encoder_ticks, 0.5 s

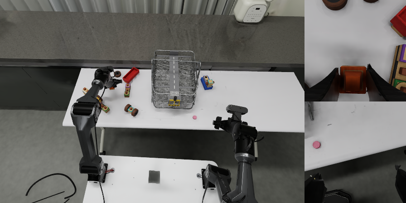R joints -13 50 -44 1 56 -1, 214 -340 202, 54 -12 -83, -20 -98 1, 87. L joints 0 120 -94 5 47 -15, 500 297 90, 39 7 -92, 20 -98 1, 30. Camera -130 -2 938, 52 3 -85, 5 -100 -1
1902,2616,1544,2059,2680,2035,87,2043,3419,976,2100,2579,1877,30

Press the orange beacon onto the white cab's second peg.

1902,2616,1544,2059,2680,2035,88,2115,3271,1003,2170,2733,1668,17
